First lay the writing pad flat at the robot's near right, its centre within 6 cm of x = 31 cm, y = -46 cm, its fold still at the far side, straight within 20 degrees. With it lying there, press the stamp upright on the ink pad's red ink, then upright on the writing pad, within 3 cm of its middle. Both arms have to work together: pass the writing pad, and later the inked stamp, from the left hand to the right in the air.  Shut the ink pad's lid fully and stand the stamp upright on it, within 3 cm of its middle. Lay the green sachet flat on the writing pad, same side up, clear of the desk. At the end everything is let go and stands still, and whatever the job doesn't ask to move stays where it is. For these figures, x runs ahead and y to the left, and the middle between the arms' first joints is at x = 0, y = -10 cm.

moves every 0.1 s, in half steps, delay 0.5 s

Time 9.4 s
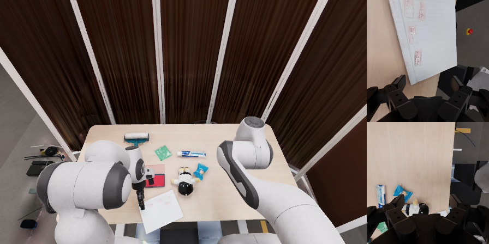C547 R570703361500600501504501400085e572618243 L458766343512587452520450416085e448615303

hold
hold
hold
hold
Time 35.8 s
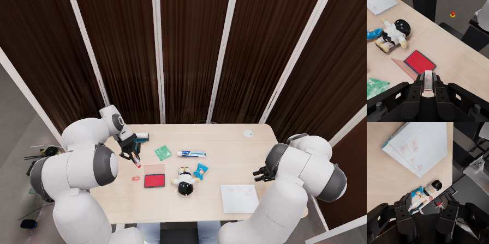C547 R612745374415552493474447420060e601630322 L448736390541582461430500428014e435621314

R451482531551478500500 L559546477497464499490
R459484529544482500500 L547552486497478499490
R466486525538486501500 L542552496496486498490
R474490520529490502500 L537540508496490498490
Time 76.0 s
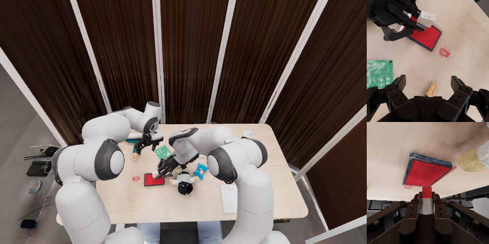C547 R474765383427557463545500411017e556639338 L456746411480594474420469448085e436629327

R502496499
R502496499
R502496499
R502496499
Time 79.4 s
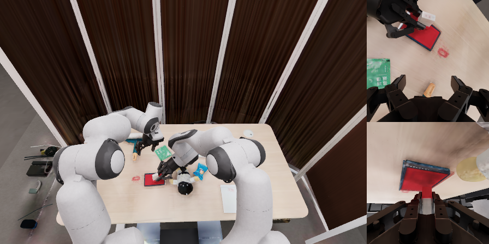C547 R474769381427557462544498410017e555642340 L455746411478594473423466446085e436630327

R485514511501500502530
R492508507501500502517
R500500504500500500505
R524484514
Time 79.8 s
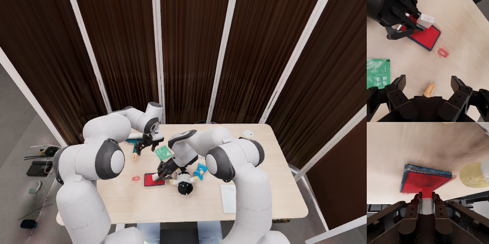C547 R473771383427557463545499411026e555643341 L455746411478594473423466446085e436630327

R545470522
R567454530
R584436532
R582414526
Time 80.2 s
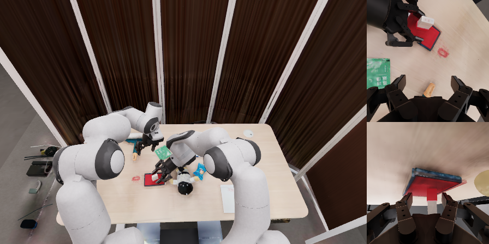C547 R471774384427557463545500411056e554646343 L455746411478594473423466446085e436630327

R576396518
R566390510
R571396498496500498529
R582408489495502496529
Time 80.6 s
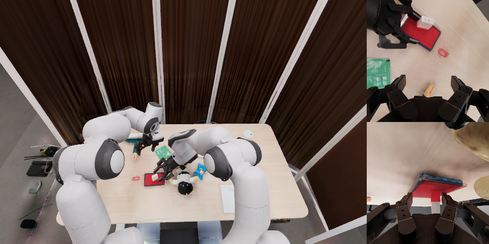C547 R476772389427558464545501411056e555645343 L455746411478594473423466446085e436630327

R596418481495504496528
R582440473492502495516
R590450468492504495500 L511502510499500503500
R595460465492504495500 L521504520499502505500
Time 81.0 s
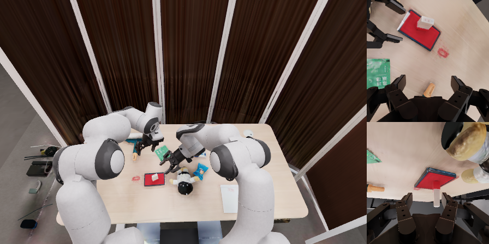C547 R483762395425557465545503411056e560641340 L455746411478594473423466446085e436630327

R606462463492506495500 L532506530498502508500
R590466463494504497500 L533506532500502507500
R593464464496504498500 L543508542499500510500
R594462463496504498500 L547510549501500513500
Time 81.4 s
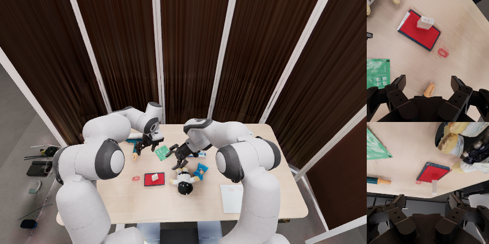C547 R494752398425557466543504410085e564634335 L455746411478594473423466447085e436630328

R603460463 L551510556500498516500
R586464461 L543510549499498514500
R589462462497502499500 L544512551499496514500
R592464462498504501500 L543512554499498514500
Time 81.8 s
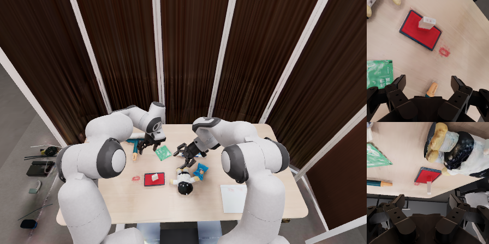C547 R505750398425557468541502409085e568632333 L458747412475593473421464450085e437632330

R600462460 L548512558500498516500
R582466461497504499500 L541510550501498513500
R584464462 L544512551502498515500
R586462461497504499500 L546512554500498516500
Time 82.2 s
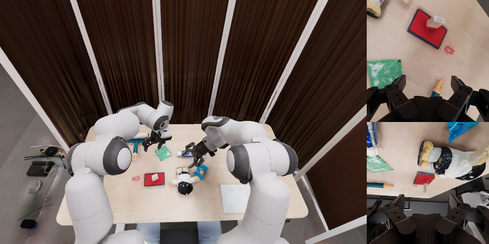C547 R518747398424557469538501408085e572629330 L465747418469591472422459453085e441638336

R595462460 L550510557501498518500
R579464461498504501500 L544510551502496515500
R582464461 L544520548502498515500
R584464462498504501500 L541528546502498515500
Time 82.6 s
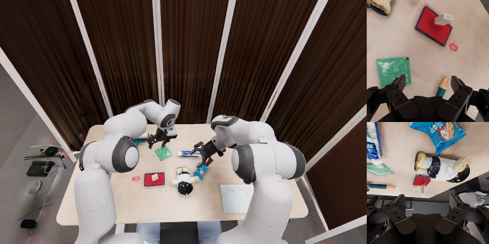C547 R529745398423557471536501407085e575628328 L470749423465589472423456455085e445644342

R592462460498504501500 L541534546502498515500
R574464464 L535528540503498512500
R577462466497504502500 L528534532503498510500
R580462467 L522540526504498507500
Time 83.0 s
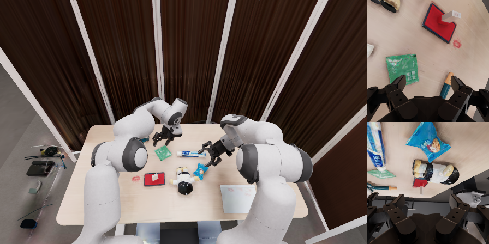C547 R541743398423558473534501406085e578627326 L476750428460587472424451457085e452652347

R588460469497504502500 L516544523504498507500
R573462474 L514532520504498507500
R578462475 L513528518506498506500
R581460476498502501500 L515524517506498506500
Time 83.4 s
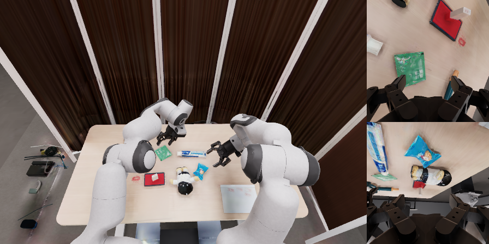C547 R553741397422558475531501405085e581626325 L480755432455585471426447458085e458662350

R591460477498504501500 L514524515508498505500
R573464478 L515518517508498505500
R575464477 L515510517508498505500
R579466477497502502500 L513502518508498505500
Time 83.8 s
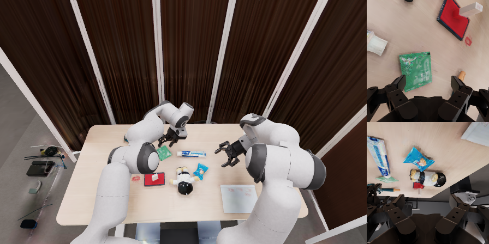C547 R564739396421558477528501404085e585626323 L481762433455584470427446459085e460668352

R587466479497502502500 L514498520509500504500
R572472481 L515496517509500504500
R577474480498502504500 L515496517508500505500
R575476481496502505500 L513496513508500505500
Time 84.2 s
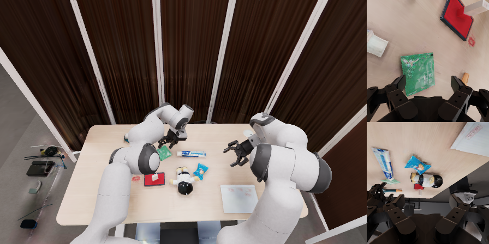C547 R577736395421558480525501403085e588626322 L481766433455584469427445459085e460671353

R575478481496502505500 L511498510505498504500
R571478484496502505500 L505500504
R551482484
R541482483 L495504499
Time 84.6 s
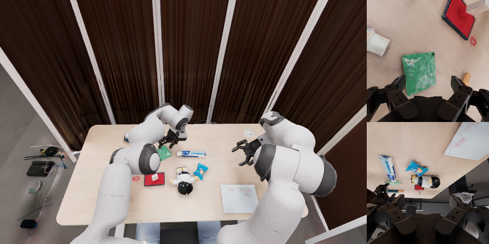C547 R589732395421559482523501403085e591626322 L482766434455584470427446458085e461671353

R534484482 L494502497
R533482481 L496500498
R531482482 L498498497
R530482480498500504500 L500496496
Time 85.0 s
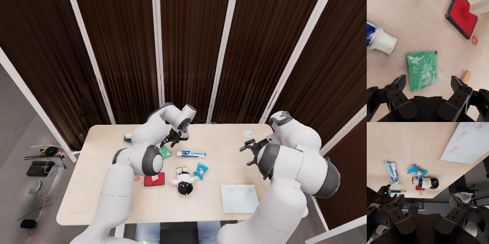C547 R598731395421559484521501402085e594627322 L484766436453584472428446457085e463672353

R528482481 L500496496
R527484479 L500496496
R527482479 L500498496
R523484480 L502498496
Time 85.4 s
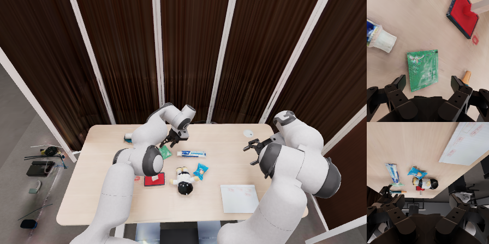C547 R602730395421559484520501402085e596629323 L483767436453584472429445456085e463673353

R516486479 L502498496
R509486481 L503498498
R507486480
R506486478
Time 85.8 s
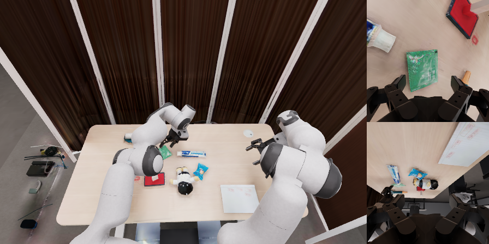C547 R606729395420559485519501402085e597629323 L483766436453584472429445456085e463673353

R506486478
R506488483
R505490488
R503494494
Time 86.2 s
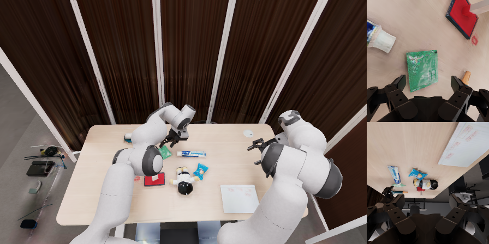C547 R607729395420559485519501402085e598630323 L483766436453584471429445456085e463673353

R498496497
R497496499
R496498500
R496498500
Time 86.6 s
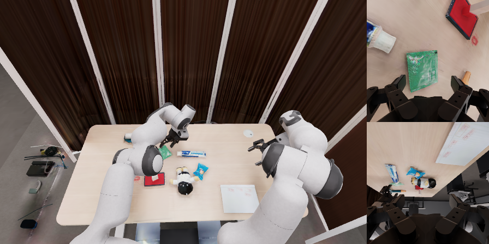C547 R608728393420557484520500402085e598630323 L483766435453584471429445456085e463673353

R496498500
R496498500
R496498500
R497498499
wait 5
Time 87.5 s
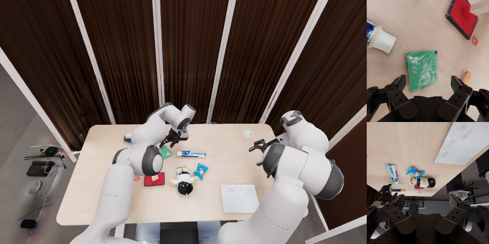C547 R608728393419557484520500402085e599630323 L483766436453584471429445456085e463673353

hold
L500508500500498500500
L498518501500496500500
L498530501500492500500
L498542501500486500500
L499546503502486499500
L499546503502488499500
L499542503502490499500
L499536503502492499500
L496528500504494500500
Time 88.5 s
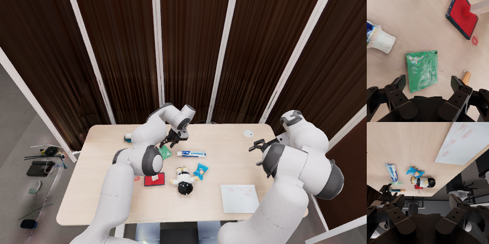C547 R608727393420557483521500402085e598630323 L482767435453584471429445456085e463673353

L492522498504494500500
L487518494504494500500
L480518489504494500500
L468518482504490500500
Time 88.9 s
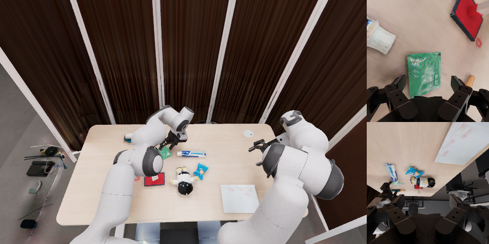C547 R608727392419557483521500402085e598630323 L481773434454583468430444455085e463677354

L461514474504488500500
L455512466504486500500
L454510462503486501500
L456508456503486501500
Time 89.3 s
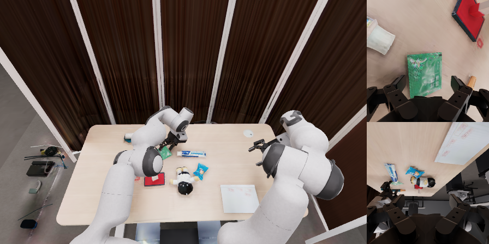C547 R608727392420557483521500402085e598629323 L481774434455583468430445455085e462676354

L458508453503486501500
L462508451502490499500
L461508449502492499500
L462508448502492499500
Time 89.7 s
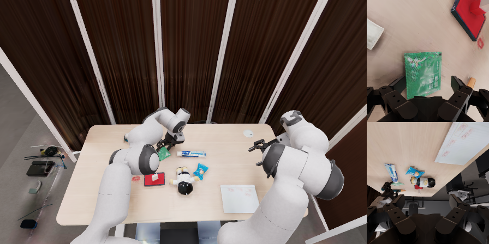C547 R608727392420557483520500402085e598629323 L476774433456584468432445452085e459673354

L461508446502492499500
L462508448502494499500
L463508450500494500500
L472508456500494500500
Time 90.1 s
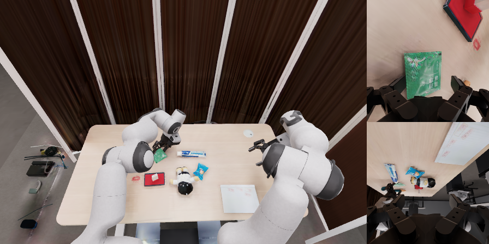C547 R608727392420557483520500402085e598629323 L470774429456584467433445450085e453668353

L475510461502494499500
L480512466502494499500
L480512466502494499500
L483512468503494501500
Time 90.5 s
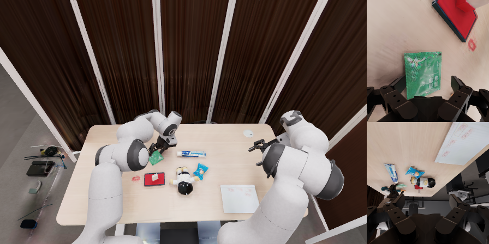C547 R608727392420557483520500402085e598629323 L464774424457584466433445449085e449661351

L483512471503492501500
L483512471503494501500
L480510470502494499500
L482510473502494499500
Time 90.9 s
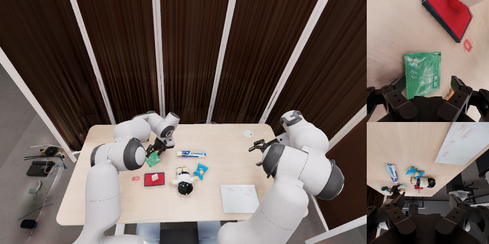C547 R608727392420557483520500402085e598629323 L462774422457584466433445450085e447658350

L486510476503494501500
L491510480503494501500
L494512482503494501500
L495512484503494501500
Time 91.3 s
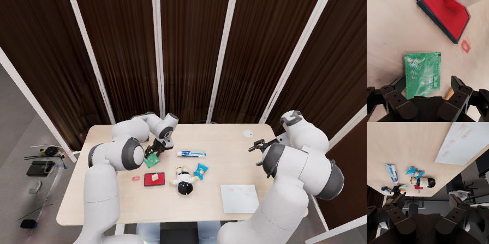C547 R608727392420557483520500402085e598629323 L460774419457584466433445449085e446656349

L495514484502494499500
L494512485
L495508487
L498504492
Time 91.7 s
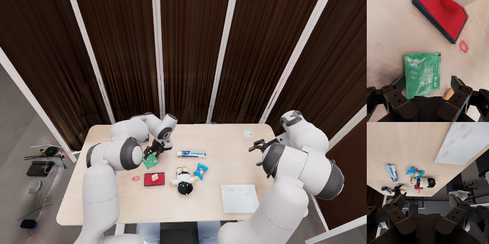C547 R608727392420557483520500402085e598629323 L459774419457584466434445449085e445655348

L500500496
hold
hold
hold
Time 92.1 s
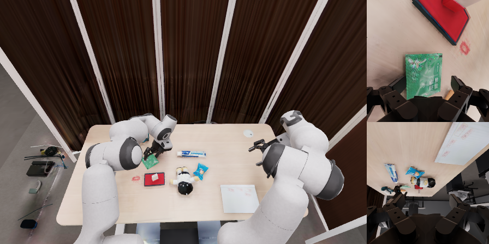C547 R608727392420557483520500402085e598629323 L458775417457584466434445448085e444655348

hold
hold
L501504502
L501504502
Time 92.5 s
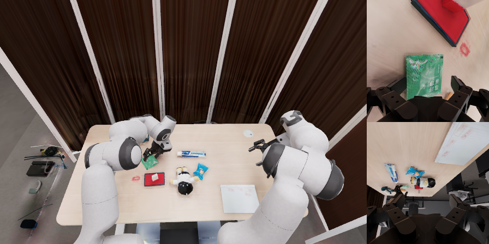C547 R608727392420557483520500402085e598629323 L458775416458584466435446447085e444654348

L492504495
L485504490
L474502480
L465498472
L457496467
L454492465
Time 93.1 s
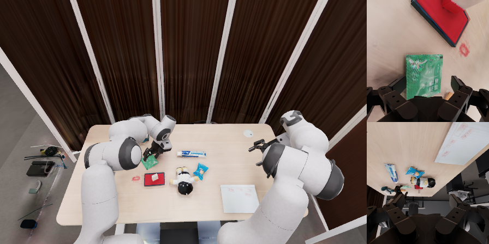C547 R608727392420557483520500402085e598629323 L458775416458584466435446447085e444654348

L451492464
L452490466
L452492466
L451492468
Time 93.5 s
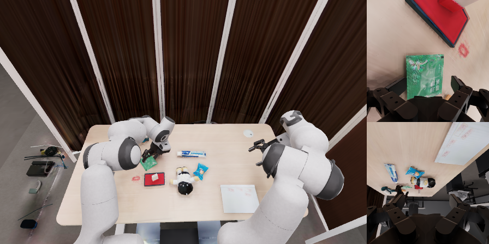C547 R608727392420557483520500402085e598629323 L455777413458584465435445447085e443652347

L451492468
L450494469
L450494469501502502500
L451494471501498502500
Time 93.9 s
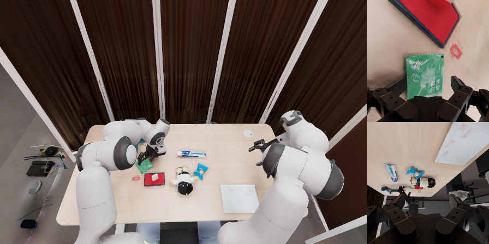C547 R608727392420557483520500402085e598629323 L449776409459584465435446446085e440649344

L451494471501488502500
L452494470501478502500
L454494465503468501500
L457496463502464499500
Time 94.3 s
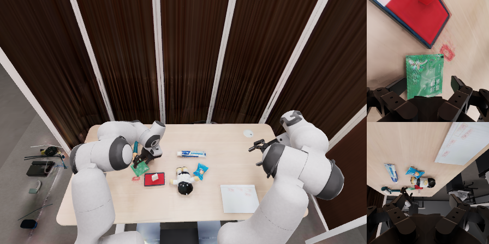C547 R608727392420557483520500402085e598629323 L443776403460584464436446445085e437644341

L461496458502462499500
L465496456500462500500
L468496454501460502500
L472496452501460502500
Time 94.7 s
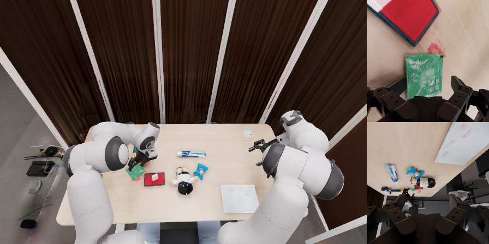C547 R608727392420557483520500402085e598629323 L436776398462584460442445439085e434642339

L475496450503460501500
L476494447503462501500
L479494445502462499500
L481494444500462500500
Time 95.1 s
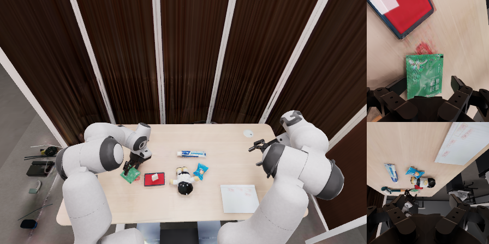C547 R608727392420557483520500402085e598629323 L430776392471584454454445430085e430640337

L485494444500462500500
L490494443501462502500
L493496441501460502500
L496496442503460501500
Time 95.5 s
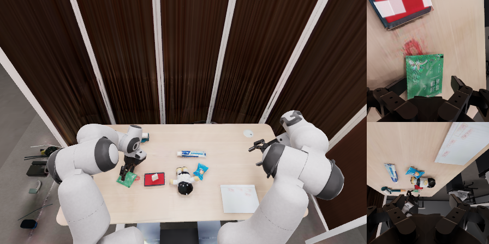C547 R608727392420557483520500402085e598629323 L426776383482584448472445421085e427638333

L498494441503468501500
L500494440500478500500e506470466
L503492438500488500500e511470468
L506494443
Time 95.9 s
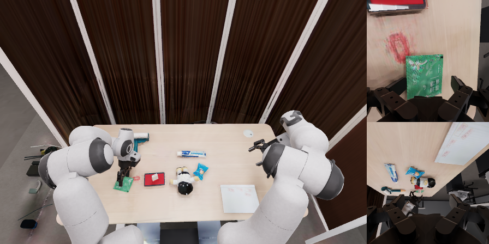C547 R608727392420557483520500402085e598629323 L424776375494583445490445417085e424635329

L508494458
L509494464
L509494472
L507496473
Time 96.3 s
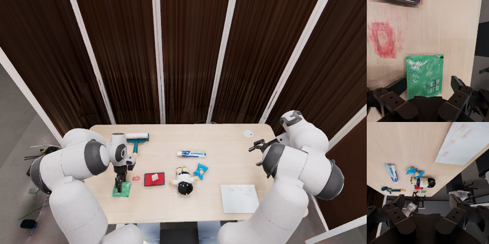C547 R608727392420557483520500402085e598629323 L423776367502583445502445417085e423632325

L505496476
L506498478
L504498479
L504498479
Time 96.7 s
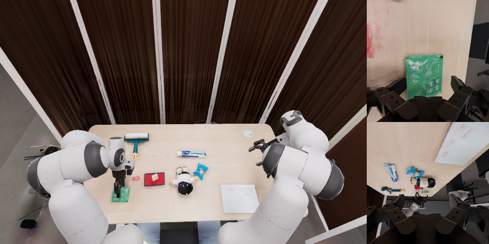C547 R608727392420557483520500402085e598629323 L423776360502583445504445417085e425629322

L504498479
L504496486
L503496494
L503496498
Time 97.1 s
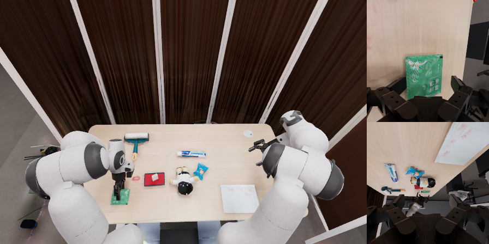C547 R608727392420557483520500402085e598629323 L423776357502584445504445417085e426627320

L503498501
hold
hold
hold
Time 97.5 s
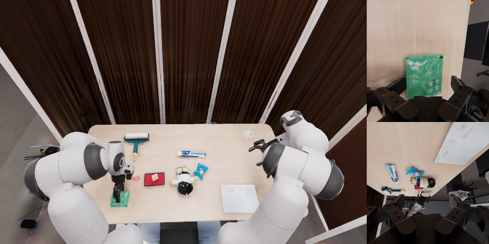C547 R608727392420557483520500402085e598629323 L424776354502583445504445417085e426626319

hold
hold
hold
hold
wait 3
